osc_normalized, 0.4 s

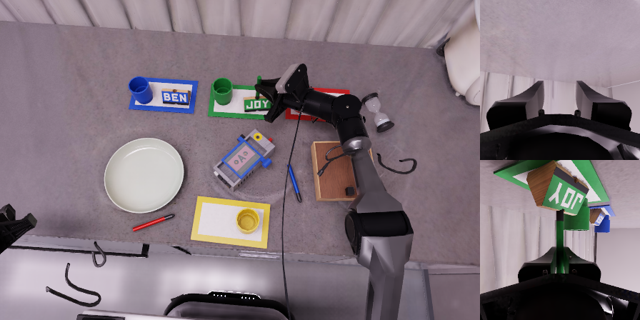R 602 -61 104, 48 81 -33, -86 51 -2, 10. L 231 424 191, 67 36 -64, -47 88 0, 35. Camera 152 -26 762, 35 1 -94, 5 -100 1

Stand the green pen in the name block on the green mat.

[-0.004, -0.001, -0.004, 0.000, 0.000, 0.000, 1.00, 0.000, 0.000, 0.000, 0.000, 0.000, 0.000, 0.15]
